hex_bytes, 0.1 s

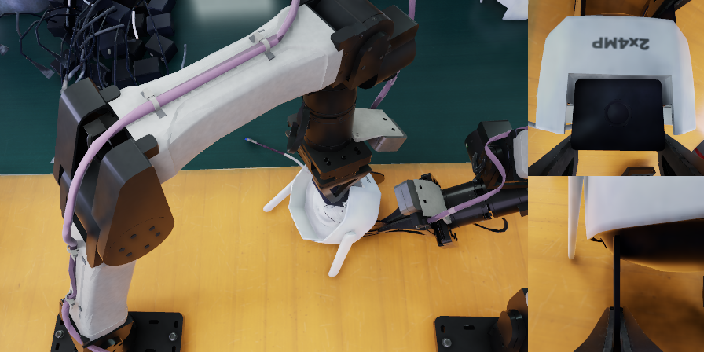R 114 650 173, -89 44 -13, -14 -1 99, 3. L 22 545 213, -3 96 -28, 40 -25 -88, 51. Camera 690, -10 92 38, 99 11 0

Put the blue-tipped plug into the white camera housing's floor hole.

800800800800800800FFF8017FE804800800800E2D
